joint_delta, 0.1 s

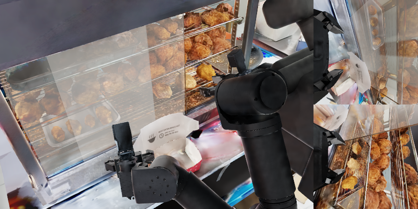R joints -10 -17 57 -143 -47 50 -73, 332 63 245, 90 28 -34, 30 -95 1, 79. L joints 35 7 53 -141 -2 46 -73, 257 432 168, 76 -31 -58, -36 -93 2, 107. Camera -325 627 851, 69 -37 -62, -52 -85 -7

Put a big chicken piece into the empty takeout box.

R509562456560514511480504
